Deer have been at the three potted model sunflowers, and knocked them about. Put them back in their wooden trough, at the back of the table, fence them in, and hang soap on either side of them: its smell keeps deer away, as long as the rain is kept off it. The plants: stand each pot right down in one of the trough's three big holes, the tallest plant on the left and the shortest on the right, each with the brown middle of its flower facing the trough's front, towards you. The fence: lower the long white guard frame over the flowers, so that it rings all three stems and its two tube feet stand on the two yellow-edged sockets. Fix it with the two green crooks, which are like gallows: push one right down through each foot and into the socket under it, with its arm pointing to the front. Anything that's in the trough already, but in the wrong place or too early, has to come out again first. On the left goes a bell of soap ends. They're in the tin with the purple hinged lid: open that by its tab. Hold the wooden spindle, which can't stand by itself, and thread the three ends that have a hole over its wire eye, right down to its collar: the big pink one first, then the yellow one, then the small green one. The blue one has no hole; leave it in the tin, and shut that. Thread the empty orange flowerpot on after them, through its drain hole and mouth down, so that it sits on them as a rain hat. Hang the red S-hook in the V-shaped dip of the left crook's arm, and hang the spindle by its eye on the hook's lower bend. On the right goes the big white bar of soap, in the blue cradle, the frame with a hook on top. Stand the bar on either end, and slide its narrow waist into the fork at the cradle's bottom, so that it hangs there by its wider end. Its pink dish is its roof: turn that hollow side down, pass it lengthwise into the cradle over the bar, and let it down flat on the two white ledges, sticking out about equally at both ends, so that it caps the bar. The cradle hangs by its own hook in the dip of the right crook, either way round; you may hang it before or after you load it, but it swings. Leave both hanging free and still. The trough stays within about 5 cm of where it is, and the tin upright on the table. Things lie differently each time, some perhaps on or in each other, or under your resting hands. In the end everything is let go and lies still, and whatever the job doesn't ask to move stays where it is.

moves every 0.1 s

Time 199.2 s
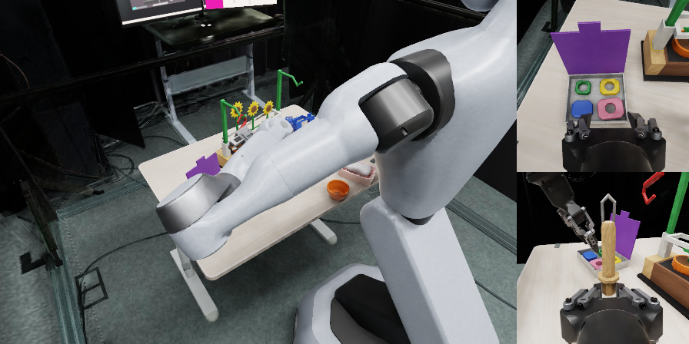C543 R507687458412539472468494594022e657629471 L478686438463589528562500579064e471602335

R494501496496501502490
R495502496497501501490
R495500497497501502490
R494500497496501502490 Le496494502
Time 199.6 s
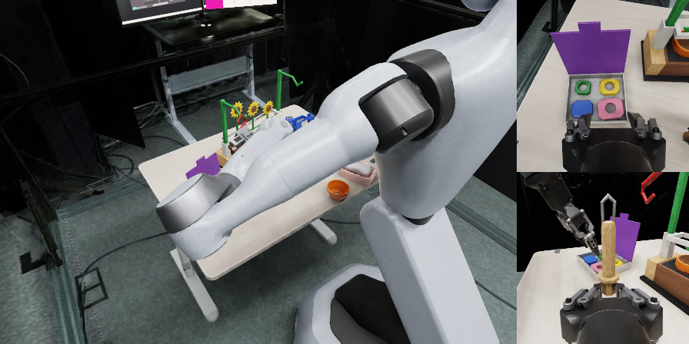C543 R505687456411536471469498595022e656631470 L478686438463589528561500579064e471602335

R495502497496501501490 Le496494502
R497500498
hold
hold
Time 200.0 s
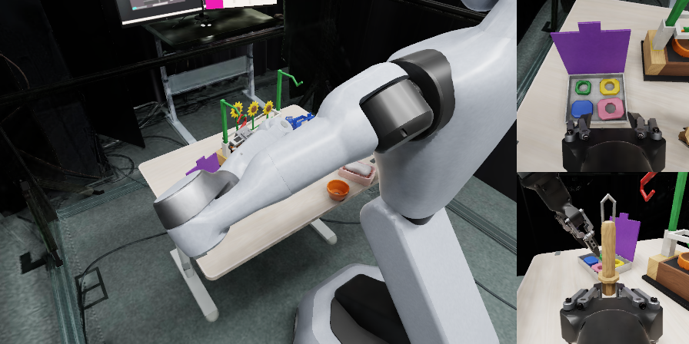C543 R504688455411535471469501595022e655632469 L478686438463589528562500579064e470601336

R499498501
R499498501
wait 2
L500503501
L499506501
L499507502
L500508501
